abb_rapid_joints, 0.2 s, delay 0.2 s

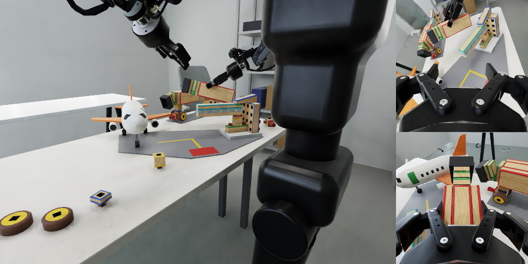R joints 84 -43 -44 69 -60 -19 33, 495 -228 195, 61 62 -49, 61 -76 -20, 64. L joints -111 58 45 -104 111 22 -24, 347 117 303, 26 -82 -52, -92 -5 -39, 82. Camera -131 587 296, 62 -73 -29, -77 -64 0
T_ROB_R: MoveAbsJ [84.2,-43.1,-43.8,68.8,-60.0,-18.7,32.8], vmax, fine, tool0;
T_ROB_R: g_MoveTo 64.1;
T_ROB_L: MoveAbsJ [-111.0,58.3,44.7,-103.5,110.6,22.0,-23.8], vmax, fine, tool0;
T_ROB_L: g_MoveTo 82.3;

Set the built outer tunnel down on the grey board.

T_ROB_R: MoveAbsJ [79.2,-41.5,-42.5,63.3,-67.7,-18.1,31.5], vmax, fine, tool0;
T_ROB_R: g_MoveTo 23.8;
T_ROB_L: MoveAbsJ [-111.0,58.4,44.6,-103.5,110.7,21.9,-23.8], vmax, fine, tool0;
T_ROB_L: g_MoveTo 84.1;
